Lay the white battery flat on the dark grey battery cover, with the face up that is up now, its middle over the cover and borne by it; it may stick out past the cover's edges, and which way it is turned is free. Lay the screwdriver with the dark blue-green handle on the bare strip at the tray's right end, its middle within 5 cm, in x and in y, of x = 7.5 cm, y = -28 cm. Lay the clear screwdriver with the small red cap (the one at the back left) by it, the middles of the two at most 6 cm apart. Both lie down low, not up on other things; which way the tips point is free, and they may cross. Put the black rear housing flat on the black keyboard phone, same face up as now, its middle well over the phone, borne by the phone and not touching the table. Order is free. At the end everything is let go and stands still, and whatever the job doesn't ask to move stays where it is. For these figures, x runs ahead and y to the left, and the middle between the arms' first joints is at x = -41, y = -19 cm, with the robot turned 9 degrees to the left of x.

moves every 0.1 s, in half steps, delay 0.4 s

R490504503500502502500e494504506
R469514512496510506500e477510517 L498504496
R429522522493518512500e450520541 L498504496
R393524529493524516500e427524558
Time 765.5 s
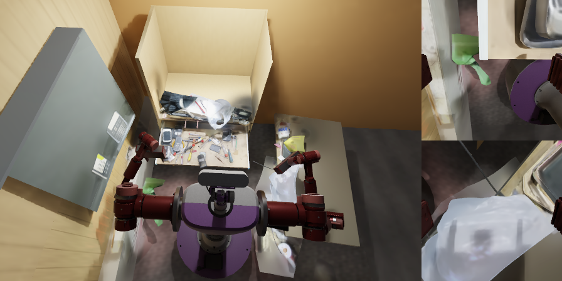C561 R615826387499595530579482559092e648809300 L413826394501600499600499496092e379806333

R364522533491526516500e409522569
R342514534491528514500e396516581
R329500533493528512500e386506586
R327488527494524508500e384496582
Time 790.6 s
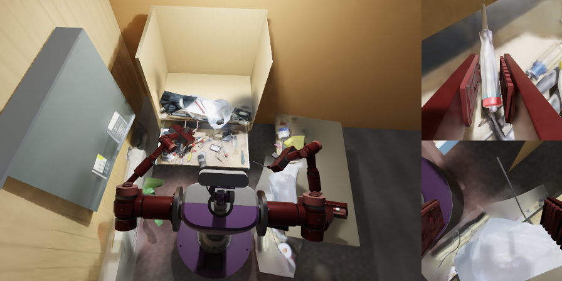C561 R597812385475594523568500574075e654803314 L471826448551566555574500432014e382805336

L487486489
L494494496
hold
hold
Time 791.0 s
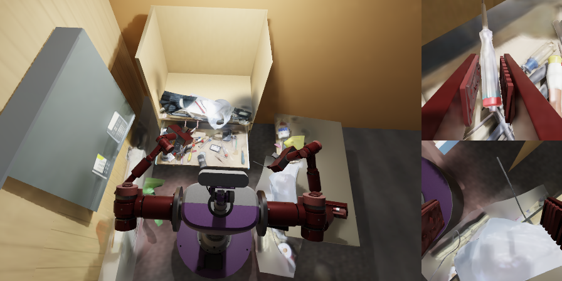C561 R597812385475594523568500574075e654803314 L468821446551566556574500432014e379805335

hold
L517500489498500500490e508502506
L556502461490500503490e531506516
L599500429482500507490e562510531
L625488406482498509490e584512540
L629472393485492511490e596508541
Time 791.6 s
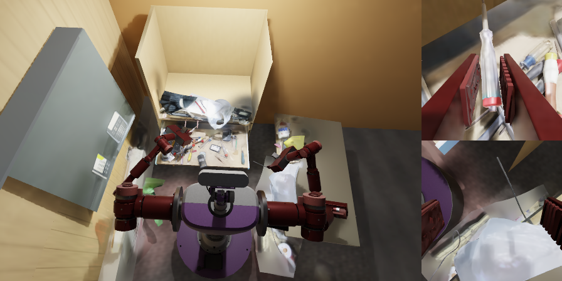C561 R597812385475594523568500574075e654803314 L467820444551566556574500433014e379805335

L615458394491488510490e602504541
L593448405496488508490e594498535
L566452425498488504490e575496526
L538466454500492502490e549496516
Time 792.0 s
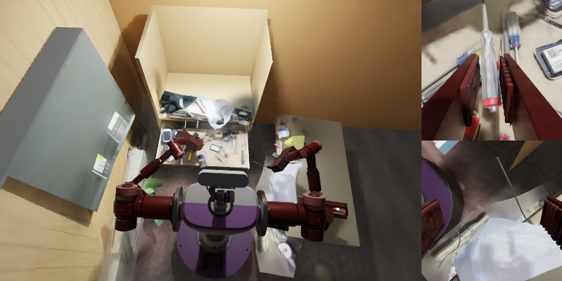C561 R597812385475594523568500574075e654803314 L487820428546575548576495435014e391806340

L515486483e520498505
L502496498
L500500500
hold
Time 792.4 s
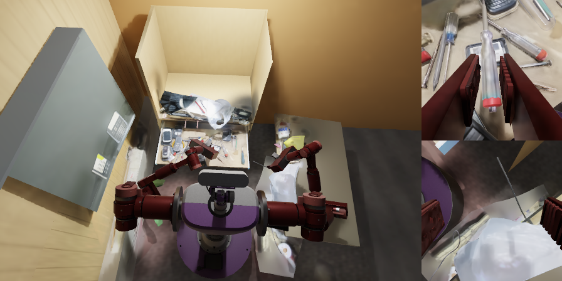C561 R597812385475594523568500574075e654803314 L504812411538579549582496442014e408807346

hold
L516510497500496500490e512502497
L560534489502486500490e546504494
L613554476508480500490e583506486
L648554458516478497490e607504477
L657536444522482493490e613500472
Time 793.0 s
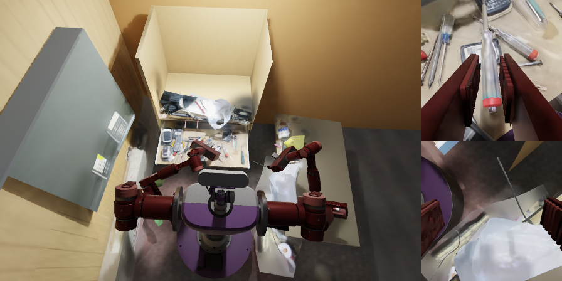C561 R597812385475594523568500574075e654803314 L506810409537579549582497443014e410806347

L639514443524488491490e597496471
L590500459518494493490e563494481
L537498482508500498490e526498491
L508500498
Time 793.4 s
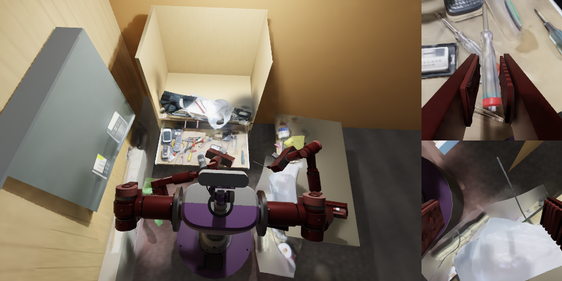C561 R597812385475594523568500574075e654803314 L525819405530575559590499456014e425807345

hold
hold
hold
L498510504
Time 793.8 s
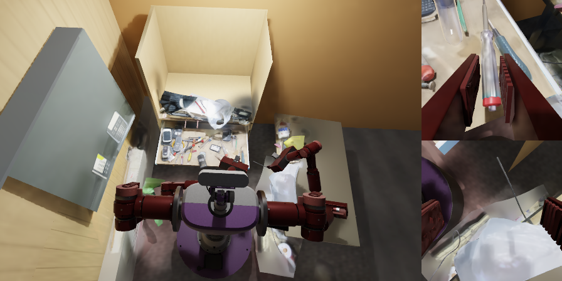C561 R597812385475594523568500574075e654803314 L546821396530566569592499461014e439806340

L496522508
L496528508
L496528508
L496518506e489494519
L498520504e487492521
L498524508
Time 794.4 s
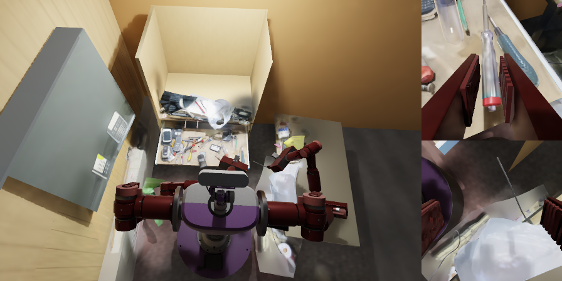C561 R597812385475594523568500574075e654803314 L545823398530566569592499461014e438807341

L498522506
L498520502
L500518500
L500514500
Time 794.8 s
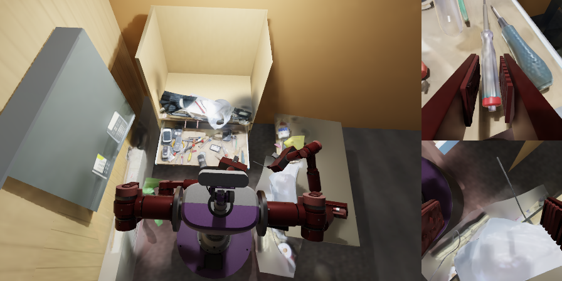C561 R597812385475594523568500574075e654803314 L545828399530566569592499461014e436806342

L500510500e495494514
L500504500500500500519e497492516
L500502500500500500519
L500500500500500500510
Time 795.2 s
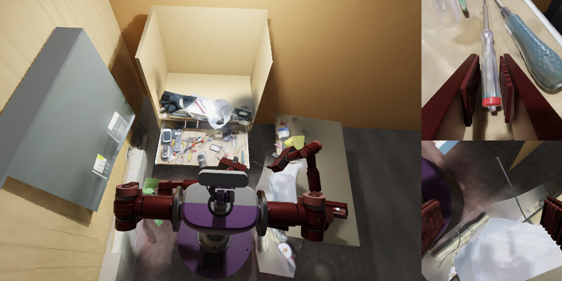C561 R597812385475594523568500574075e654803314 L544832400530566569592499461014e434807342

hold
hold
hold
L498490498
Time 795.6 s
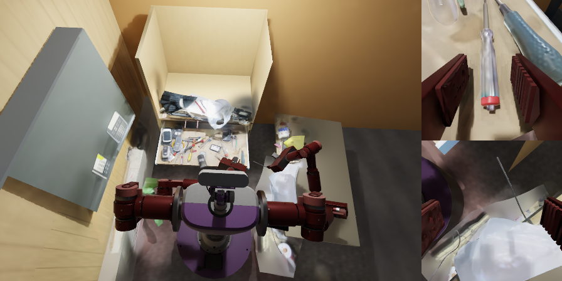C561 R597812385475594523568500574075e654803314 L545833399530566569592499461032e434806344

L498476496
L500472498
L500482500
L500482498500500500531
L500476496500500500531e503488518
L500472498502500500511e503486522
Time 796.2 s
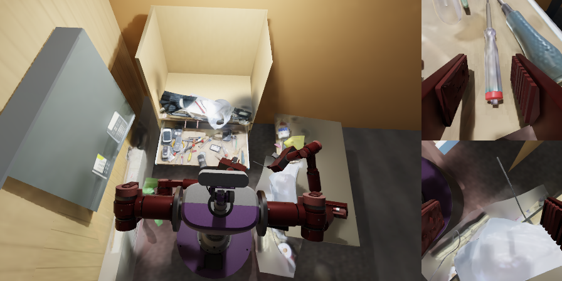C561 R597812385475594523568500574075e654803314 L544831399530566569592500461032e434806344

L498470500
L500470498
L500478498
L500490498
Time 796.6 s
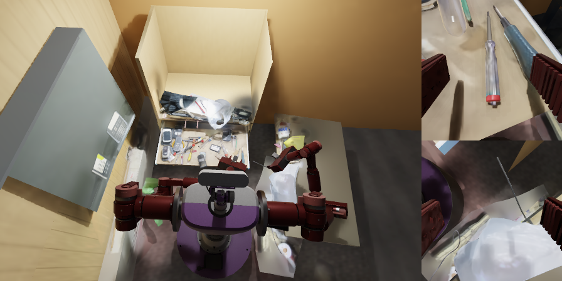C561 R597812385475594523568500574075e654803314 L544826399529566569592500461063e435804346

hold
Le498494508
Le498494508
hold
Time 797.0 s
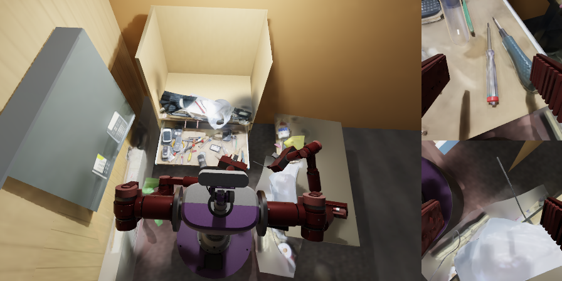C561 R597812385475594523568500574075e654803314 L544822398529566569592500461063e436803348

hold
hold
L486504503498494500500e496500502
L444512509496480500500e482504499
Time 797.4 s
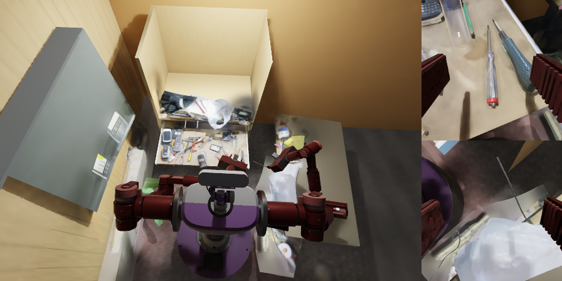C561 R597812385475594523568500574075e654803314 L544821398530566569592500461063e436802349

L392520511496462500500e466510498
L352524510496450502500e452512496
L332522505496444502500e446512495
L328516497500440502500e446512493
L341508490502446502500e450510493
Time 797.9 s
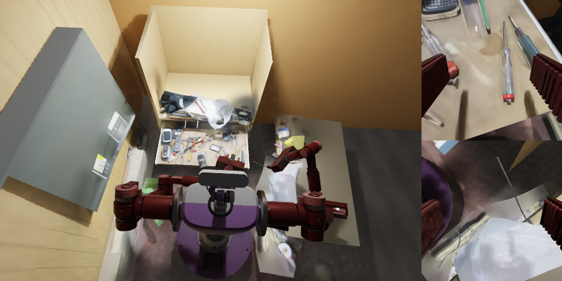C561 R597812385475594523568500574075e654803314 L535822399522567571596499471063e433803349

L373502484504458502500e458508492
L421500488504474502500e474504495
L470500496502490500500e490500499
L494500500
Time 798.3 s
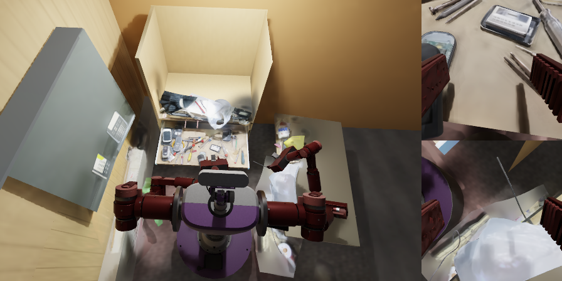C561 R597812385475594523568500574075e654803314 L501826400491568573599499513063e423805348

hold
hold
hold
L499506510
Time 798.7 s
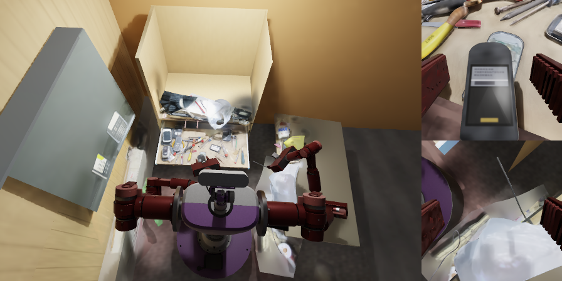C561 R597812385475594523568500574075e654803314 L487826398479566572596499529063e418806347

L495514516
L495512514
L497510510
L496512508
L498512504500498500493
L500508502500498500493e501506488
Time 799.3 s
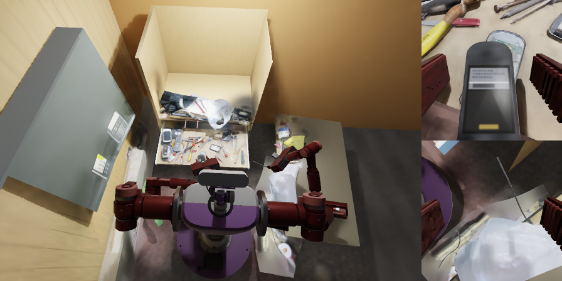C561 R597812385475594523568500574075e654803314 L487828399480567572596499528063e417806347

L500506502500500500491e501508488
L500506500498500500493
L500504500500500500479
L500500500500500500481
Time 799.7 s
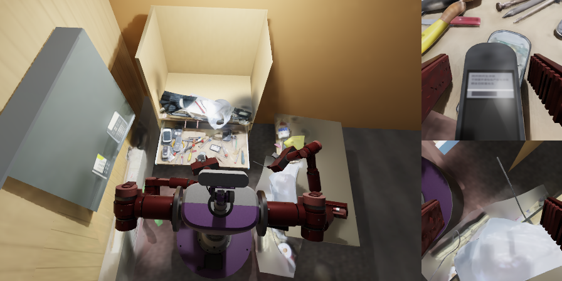C561 R597812385475594523568500574075e654803314 L486830401479566572596499529058e416806347

L498500500500500500489
L498500500500500500489
L500500500500500500489
L500490500
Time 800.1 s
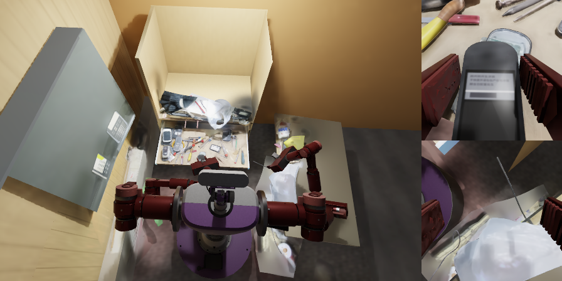C561 R597812385475594523568500574075e654803314 L486831401479567572596499529044e416807345

L500480500
L500474500
L500472500
L500472500
L500472502
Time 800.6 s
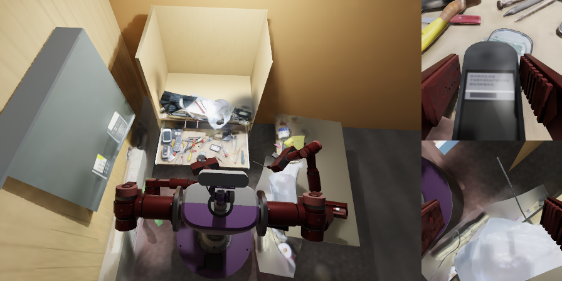C561 R597812385475594523568500574075e654803314 L486830401479567571596499529044e416807346

L500478500e510504492
L500490500e507506488
hold
hold
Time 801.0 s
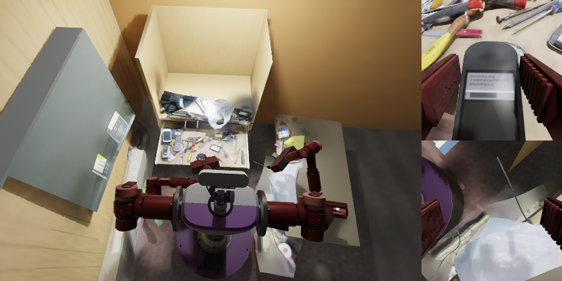C561 R597812385475594523568500574075e654803314 L486825401479567571596499529044e417806347

hold
L511500511500502500490e506496506
L540504540500508502490e523490517
L576506574502514502490e543480528
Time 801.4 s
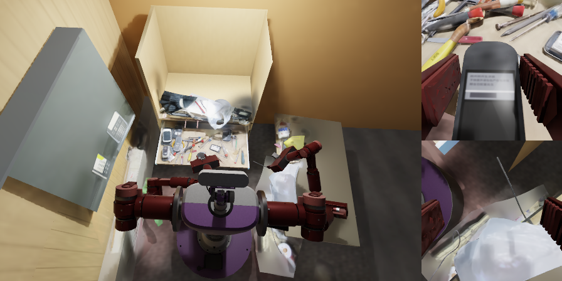C561 R597812385475594523568500574075e654803314 L486822401479567572596499529044e419806346

L603504601502518502490e560470539
L616500616500520502490e570460544
L620496620500520500490e574454542
L614492614500520498490e570452536
L599488597500518496490e562456531
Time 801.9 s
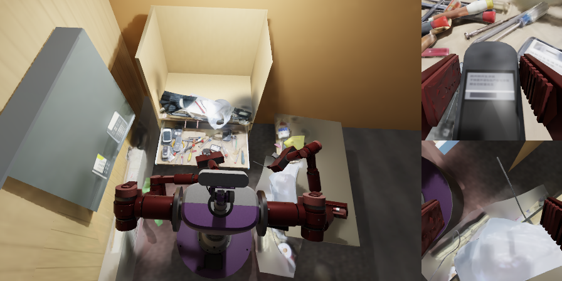C561 R597812385475594523568500574075e654803314 L497824412483566573598500522044e425804350

L576488572500514496490e547464522
L546492544500508498490e529476513
L517496517e512490505
L502498504
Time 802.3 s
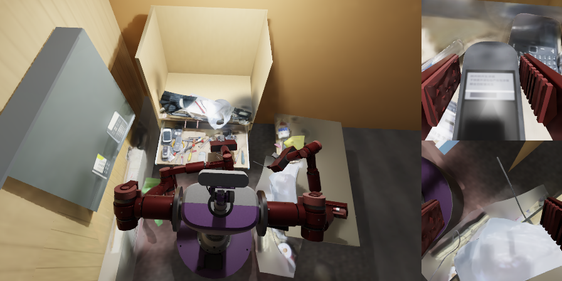C561 R597812385475594523568500574075e654803314 L521823436494566575600501507044e439795358

hold
hold
hold
L501508510
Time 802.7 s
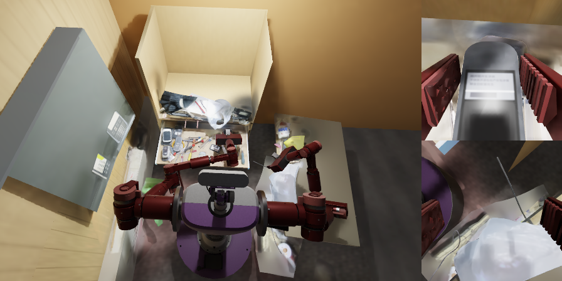C561 R597812385475594523568500574075e654803314 L529822444499567575600499502044e445790361

L501514518
L501516522
L503514524e495480524
L501516524e493476528
L499510522
L501512516
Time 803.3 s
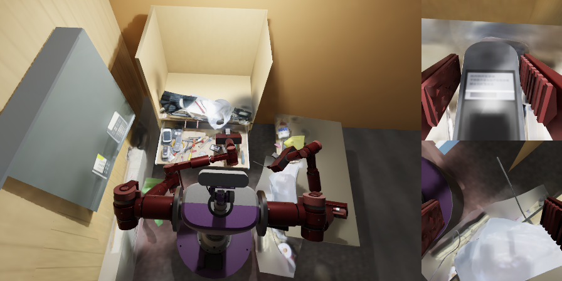C561 R597812385475594523568500574075e654803314 L529824446499567575600500502044e445790361

L501516514
L499514510e493486514
L500510506e491484518
L498502506500502500514
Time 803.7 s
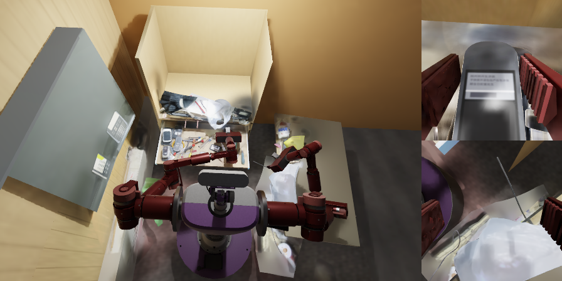C561 R597812385475594523568500574075e654803314 L529827451499567574600499502044e445786365

L500500502500500500506
hold
hold
hold
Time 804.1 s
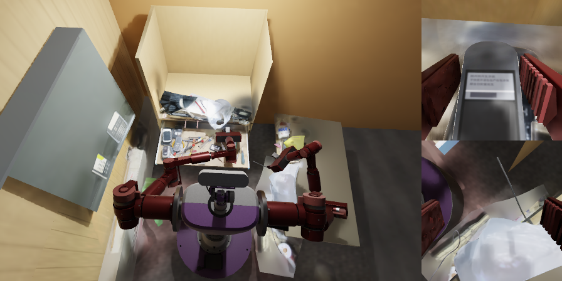C561 R597812385475594523568500574075e654803314 L530829453499567574600499502048e444785367

hold
hold
L500490492
L499482484
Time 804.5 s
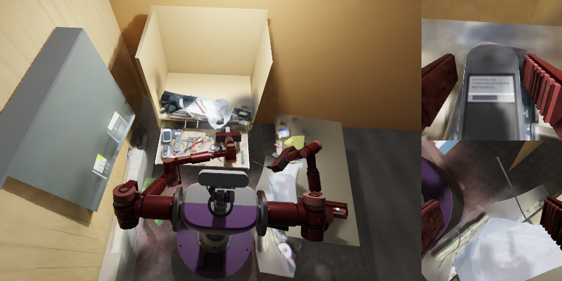C561 R597812385475594523568500574075e654803314 L530829453499567574600499502050e444784367

L501488488
L501490488
L501484482e491486516
L501480480e489482519
L499478482
L499480480
